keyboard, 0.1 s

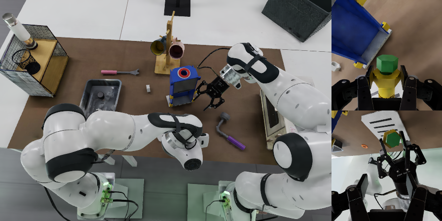R 176 858 423, -66 59 -47, 70 26 -66, 65. L 120 969 388, 3 60 80, 71 55 -44, 49. Camera 1045, 1 91 41, 100 -1 0

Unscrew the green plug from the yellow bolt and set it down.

R> f9 s1 k1 e1 L> x40
